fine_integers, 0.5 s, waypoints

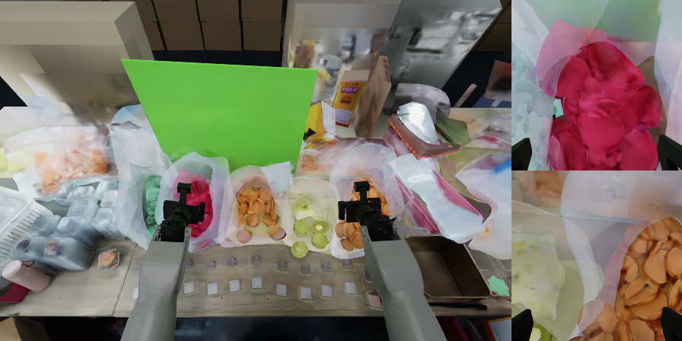R 591 -301 218, 79 -8 -61, 1 -99 14, 90. L 589 304 209, 77 9 -63, -1 -99 -15, 89. Base. Camera 159 59 943, 63 0 -78, 0 -100 0
59070,-30057,21804,27097,1105,13197,8971,58874,30364,20859,-27163,1125,-12833,8913,0,0,0

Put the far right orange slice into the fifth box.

59112,-30078,21854,27088,1108,13206,8945,58873,30364,20859,-27163,1125,-12833,8913,1321,161,0
